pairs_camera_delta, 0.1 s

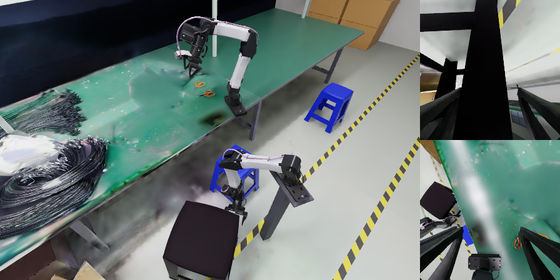R -117 -372 1149, -40 74 54, -34 -67 66, 90. L 150 498 1300, -13 99 9, 96 14 -25, 90. Camera 895, -1 -69 -73

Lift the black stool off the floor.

L: position x=-9 y=+9 z=+8 rotation rx=+1.5 ry=-0.8 rz=+1.2
